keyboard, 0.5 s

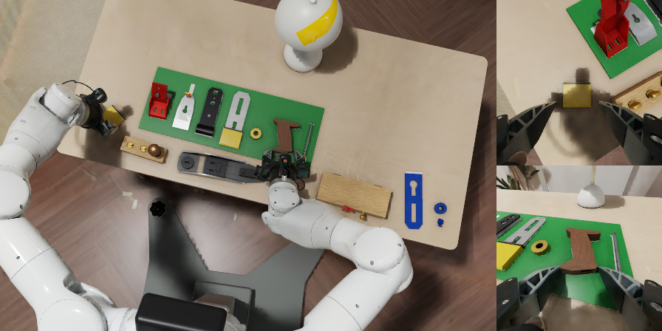R 92 1396 334, 5 64 76, 100 0 -7, 67. L -422 1367 427, 19 96 19, 69 0 -72, 69. Camera 1413, -1 98 21, 100 1 0

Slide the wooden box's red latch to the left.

R> d4 r32 s18 k1 q1 l1
